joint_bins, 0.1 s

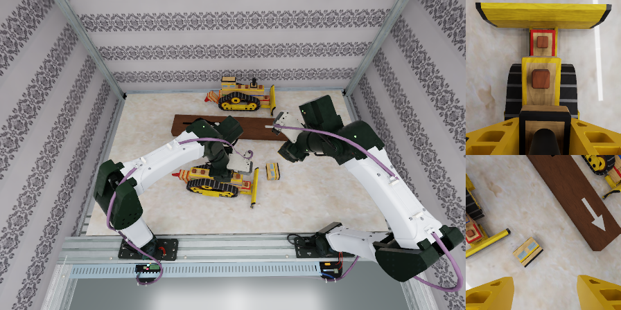R joints 27 71 82 -66 -2 -27, 263 -162 272, 49 30 -82, 76 -61 23, 46. L joints -44 100 87 -67 11 51, 223 24 144, -3 -25 -97, -99 14 0, 31. Camera -102 2 848, 49 1 -87, -1 -100 -1

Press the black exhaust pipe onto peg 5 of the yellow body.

128 128 128 128 128 128 126 129 127 126 131 128 129 0
